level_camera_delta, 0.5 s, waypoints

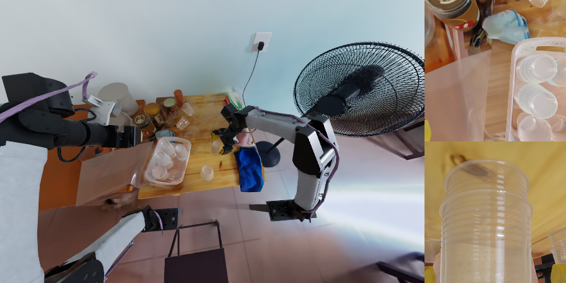R 44 572 271, -54 79 -27, 45 0 -89, 74. L -290 359 204, 4 88 48, 100 -2 -4, 92. Camera 638, 3 89 46, 100 -3 0

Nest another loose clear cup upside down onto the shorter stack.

R556387500537478504499 L559580629514566492489
